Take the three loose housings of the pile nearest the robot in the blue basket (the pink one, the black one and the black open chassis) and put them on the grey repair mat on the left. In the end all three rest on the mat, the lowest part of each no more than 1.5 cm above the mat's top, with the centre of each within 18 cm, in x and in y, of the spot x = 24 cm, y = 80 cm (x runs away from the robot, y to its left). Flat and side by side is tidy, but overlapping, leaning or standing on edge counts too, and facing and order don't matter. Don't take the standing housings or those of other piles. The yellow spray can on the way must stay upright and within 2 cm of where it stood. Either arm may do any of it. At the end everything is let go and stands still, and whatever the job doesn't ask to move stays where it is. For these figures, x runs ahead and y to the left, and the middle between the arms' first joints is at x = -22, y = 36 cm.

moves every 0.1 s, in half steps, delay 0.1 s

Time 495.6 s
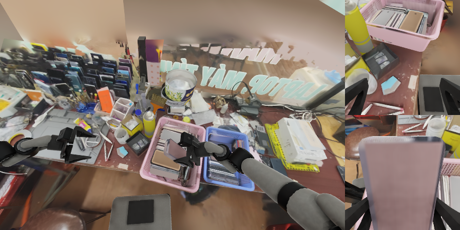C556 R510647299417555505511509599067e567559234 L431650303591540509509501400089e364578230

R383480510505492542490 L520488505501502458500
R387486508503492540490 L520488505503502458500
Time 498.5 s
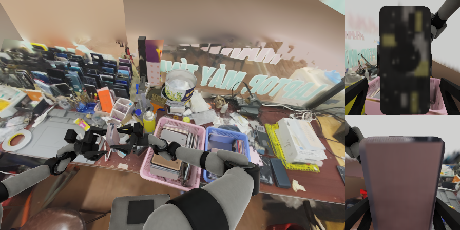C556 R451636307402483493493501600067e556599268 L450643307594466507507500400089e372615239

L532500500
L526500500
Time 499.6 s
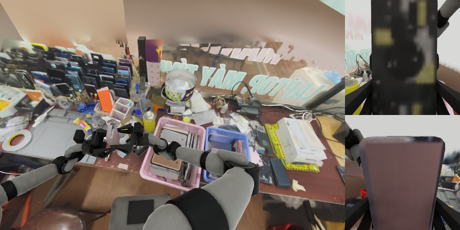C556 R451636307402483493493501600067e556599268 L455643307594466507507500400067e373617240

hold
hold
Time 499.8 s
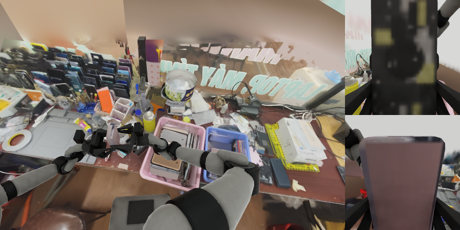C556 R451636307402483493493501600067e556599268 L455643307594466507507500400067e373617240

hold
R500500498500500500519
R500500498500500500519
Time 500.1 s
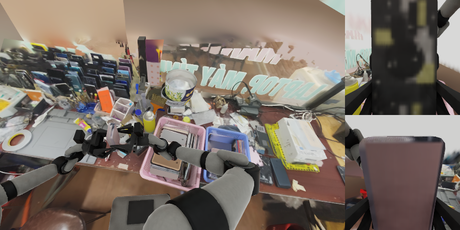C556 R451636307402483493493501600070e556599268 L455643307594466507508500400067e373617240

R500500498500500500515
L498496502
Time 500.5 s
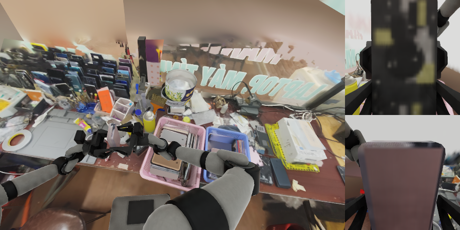C556 R451636307402483493493500600084e556599268 L455644307594466507507500400067e373617240

hold
R516502501 L474496498
R532500502 L450494496
R554496506 L419508504491490509490
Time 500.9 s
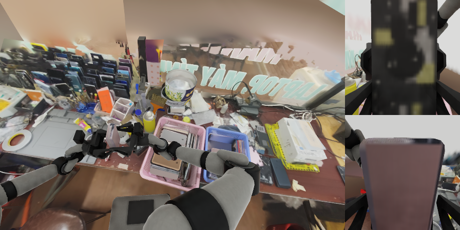C556 R453636307402483492492500600084e557598267 L452643306593465506506499400067e372615239

R570496509 L401520511485482519490
R569496511 L409532514478478525490
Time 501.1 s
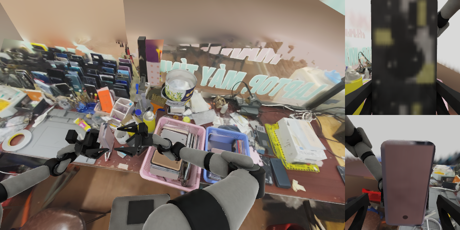C556 R459635307402483492492500600084e559596265 L443644307595471512511495401067e369610236

R561496510 L424534519476474526490
R548496507 L435530517476474526490
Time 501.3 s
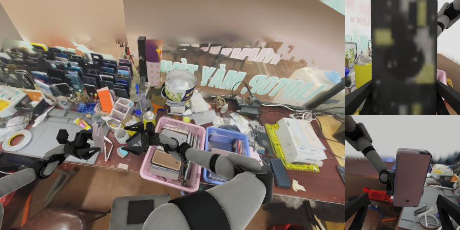C556 R465635308402483492492500600084e561594263 L435648309595481523522489403067e367604234

R540498507 L437532514476476526490
R526498506 L435532515478476527490
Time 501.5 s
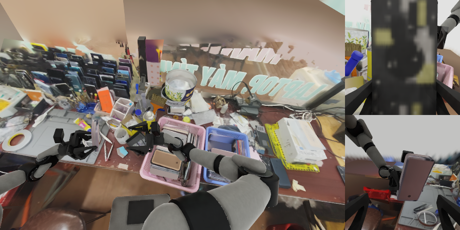C556 R468635308402483492492500600084e562593261 L430651311594491533531482407067e365598233

R518498505 L433534515478476529490
R512500503 L435532515478476527490
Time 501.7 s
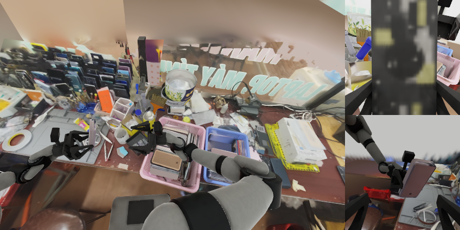C556 R470634308402483492492500600084e563592261 L423655313591503541541477411067e364594231

R508500505 L435530515478476527490
R506500504 L435530515478476527490
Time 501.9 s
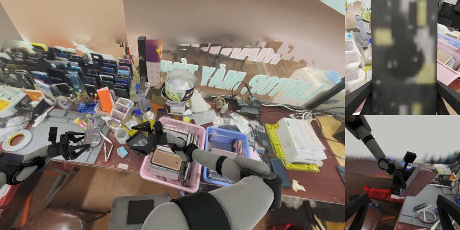C556 R470634308402483492492500600084e563592261 L417659314586515548550474418067e364589230

R506500504 L435530515478476527490
R506500504 L433530515476476526490
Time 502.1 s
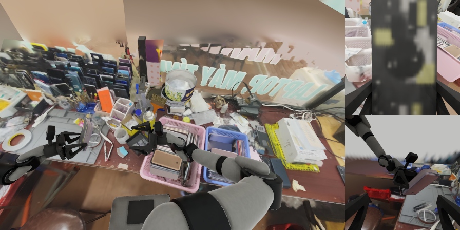C556 R470634308402483492492500600084e563592261 L411662316580527553559472425067e364586229

R506498504 L433530515476476526490
R504500502 L433526517478476527490
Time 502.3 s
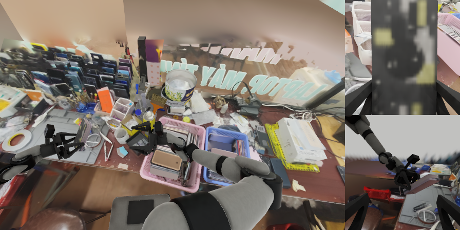C556 R470634308402483492492500600084e563592261 L405666317573539556568471432067e364583229

L433526517478476527490
L435526517478476527490
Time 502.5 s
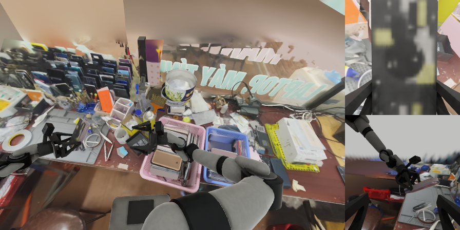C556 R471634308402483493493500600084e563592261 L398670318564551558576473441067e364581229

L433526517478474527490
L432528519478474525490
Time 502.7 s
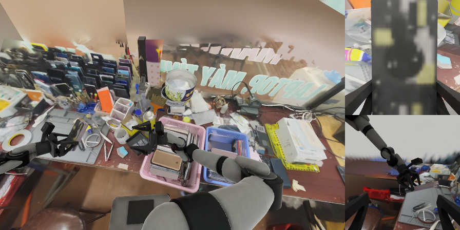C556 R471634308402483493493500600084e563592261 L392673318553562558583475450067e364580229

L432526523480474525490
L430524525480474527490
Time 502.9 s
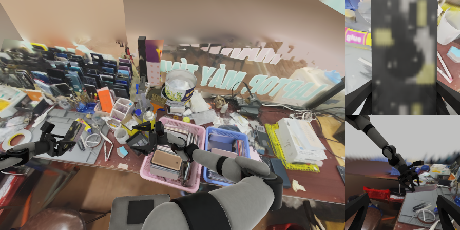C556 R471634308402483493493500600084e563592261 L386677320542571556589479460067e364580230

L430524523478476527490
L430526525480476525490
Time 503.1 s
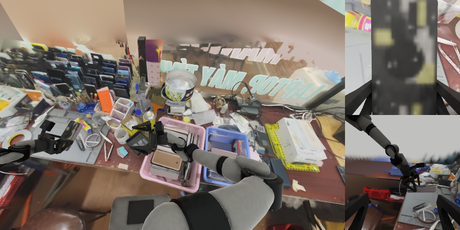C556 R471634308402483493493500600084e563592261 L379681321531580552594485469067e365582232

L432530525480474525490
L436548522480476523490
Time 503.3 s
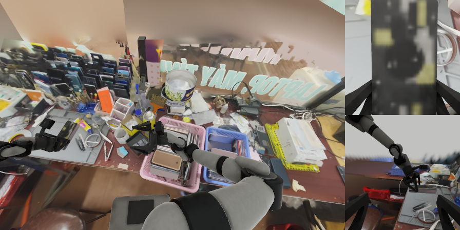C556 R471634308402483493493500600084e563592261 L372684323518586548597491478067e365585236

L442562520482478521490
L465566514489486513490
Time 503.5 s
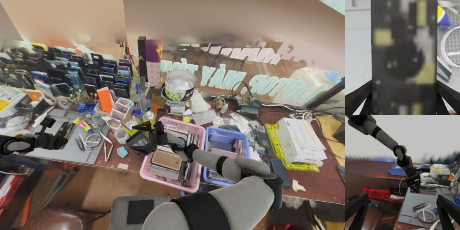C556 R471634308402483493493500600084e563592261 L366689325508589544599497486067e366590240

L488566505496494506490
L494556500
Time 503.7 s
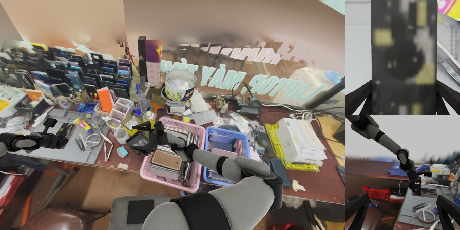C556 R471634308402483493493500600084e563592261 L366696325506591541599499488067e368595242

L490540501
L490520505
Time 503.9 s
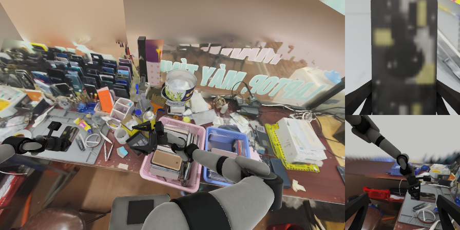C556 R471634308402483493493500600084e563592261 L366701325506591541599499488067e369598243

L488512503
L490508501
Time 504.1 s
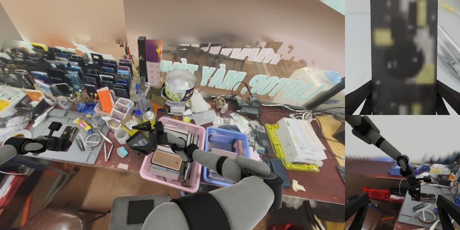C556 R471634308402483493493500600084e563592261 L366702325505591541599499489067e369599244

L488502501
L490498503
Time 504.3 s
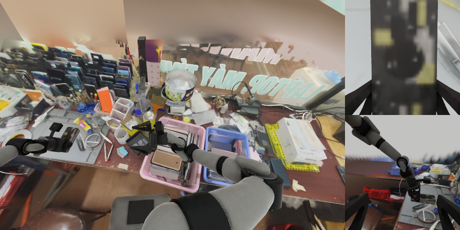C556 R471634308402483493493500600084e563592261 L366703325505591541599499489067e369600244

L488496505
L488498503
L488496503
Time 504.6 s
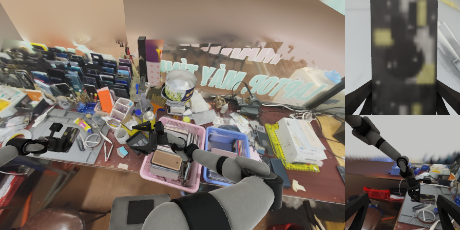C556 R471634308402483493493500600084e563592261 L366703325505591541599499489067e369600244

L492498501
L496500502
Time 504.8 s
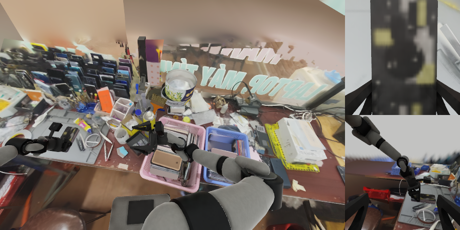C556 R471634308402483493493500600084e563592261 L365703325505591542599500489067e369600244

L496500502
hold
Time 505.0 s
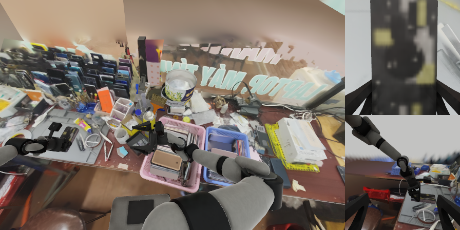C556 R471634308402483493493500600084e563592261 L365703325505591542599500489067e369600244

hold
hold
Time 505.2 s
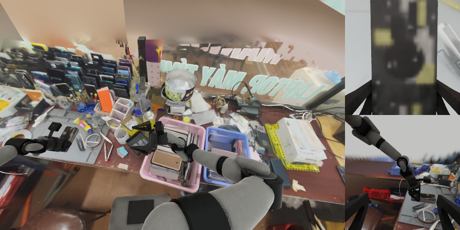C556 R471634308402483493493500600084e563592261 L365703325505591542599500489067e369600244

L500504500
L500508500
L500510500
L502512498
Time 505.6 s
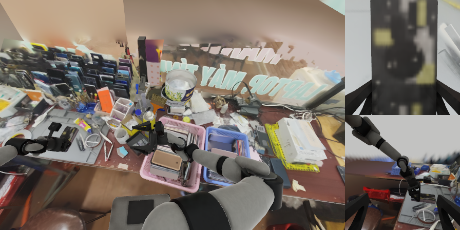C556 R471634308402483493493500600084e563592261 L364703326504591542599500489067e369600244

L504514498
L500500500
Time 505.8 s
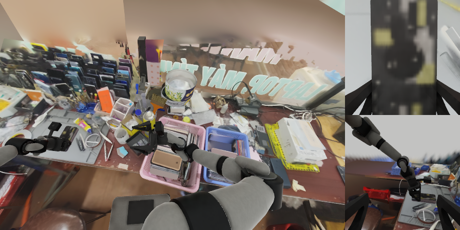C556 R471634308402483493493500600084e563592261 L364703327504590543599501489067e369600244

L500500500500500500490
hold
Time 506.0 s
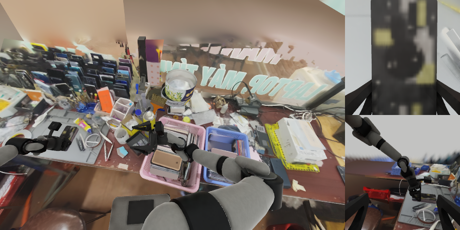C556 R471634308402483493493500600084e563592261 L364703327504590543599501489067e369601244

L502504496
L502502498500500500514
L502502498500500500509
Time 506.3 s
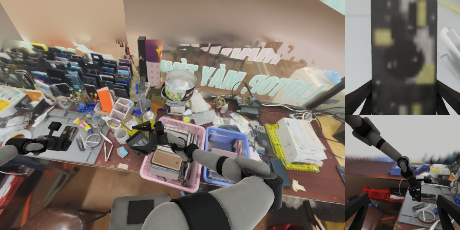C556 R471634308402483493493500600084e563592261 L364703327504590543599501489068e369601244

L502502498500500500506
L500502496
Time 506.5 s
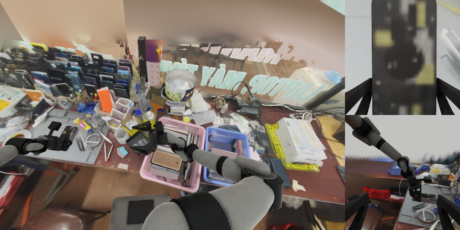C556 R471634308402483493493500600084e563592261 L364703327504590543599501489076e369601244

L502504496
L502504498
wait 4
L500490500
L500478500
L502482500
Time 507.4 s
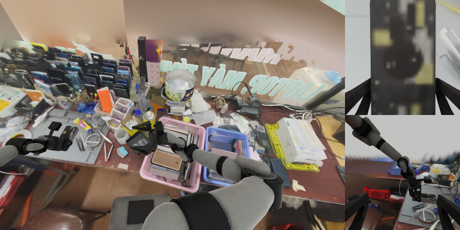C556 R471634308402483493493500600084e563592261 L365702327505590544599500489075e369600244

L496490500
hold
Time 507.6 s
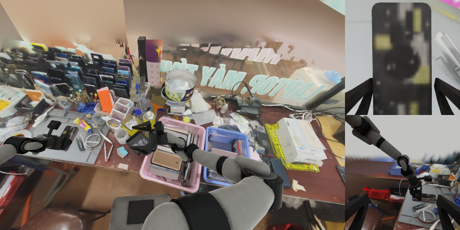C556 R471634308402483493493500600084e563592261 L364701328505590544599500489075e369599244

hold
hold
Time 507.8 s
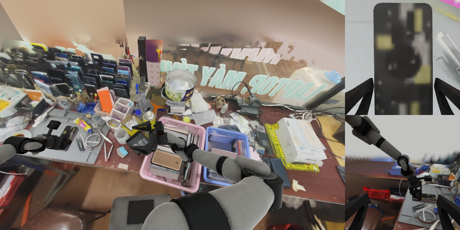C556 R471634308402483493493500600084e563592261 L364701327505590544599500489075e369599244

hold
hold
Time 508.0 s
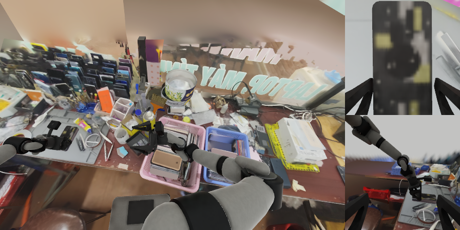C556 R471634308402483493493500600084e563592261 L364701327505590544599500489075e369599244

hold
L500504500
L500510500
L498508502
L496504502
hold
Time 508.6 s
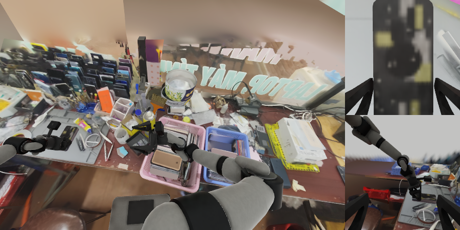C556 R471634308402483493493500600084e563592261 L364701327504590544599500489075e369599244

hold
hold
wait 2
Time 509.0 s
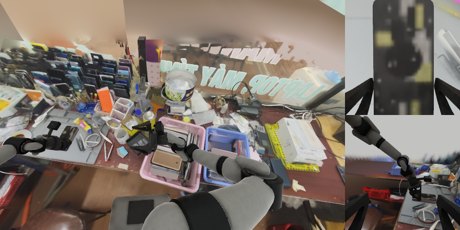C556 R471634308402483493493500600084e563592261 L364702327504590543599500489075e369599244

hold
hold
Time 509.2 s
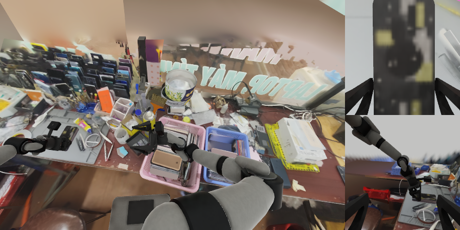C556 R471634308402483493493500600084e563592261 L364702327504590543599501489075e369600244

hold
L500500500500500500477
L500500500500500500477
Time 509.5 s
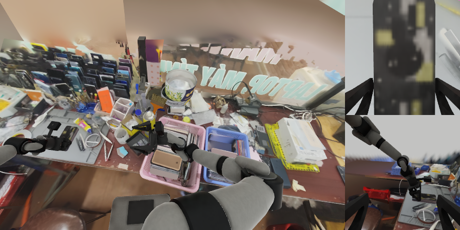C556 R471634308402483493493500600084e563592261 L364702327504590543599501489067e369600244

L500500500500500500486
L500500500500500500486
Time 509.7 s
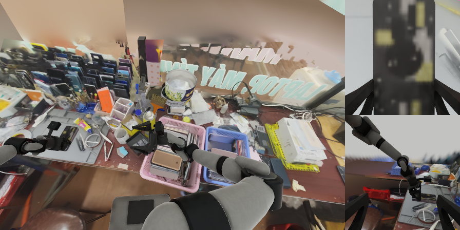C556 R471634308402483493493500600084e563592261 L364702327504590543599501489067e369600244

L500500500500500500486
L498488500
L498474500
L479472509
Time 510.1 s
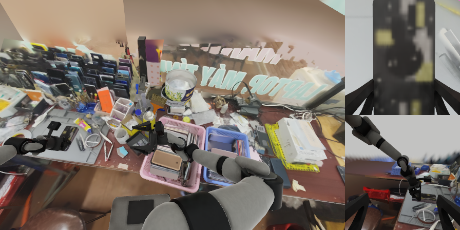C556 R471634308402483493493500600084e563592261 L364701326505590543599500489067e369599244

L453472515
L429482515498500500490
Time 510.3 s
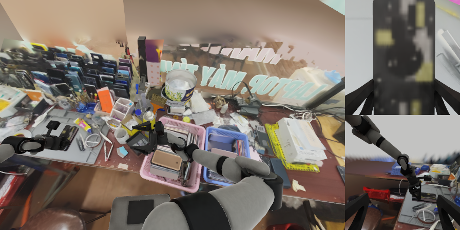C556 R471634308402483493493500600084e563592261 L361700327505590543599500489067e369598244

L422486521
L434498523
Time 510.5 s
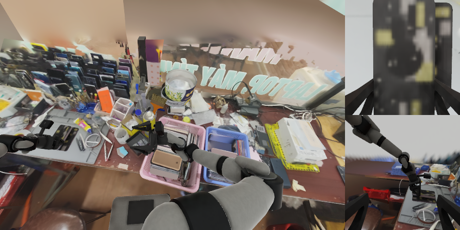C556 R471634308402483493493500600084e563592261 L350699327504591541599501489067e369599245

L458512521
L485524513
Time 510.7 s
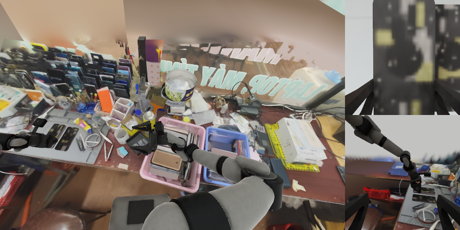C556 R471634308402483493493500600084e563592261 L345700329504591541599501489067e370600247

L501526508
L510520507
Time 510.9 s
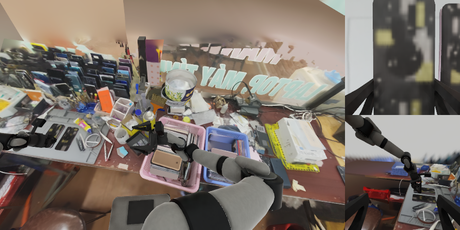C556 R471634308402483493493500600084e563592261 L344703329504591541599501489067e371603248

L505510508
L502504504
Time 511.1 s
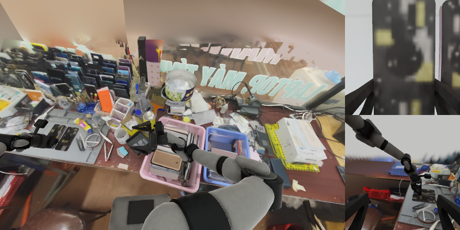C556 R471634308402483493493500600084e563592261 L345704329504591541599500489067e372604249

L504504502
L504504502500500500514
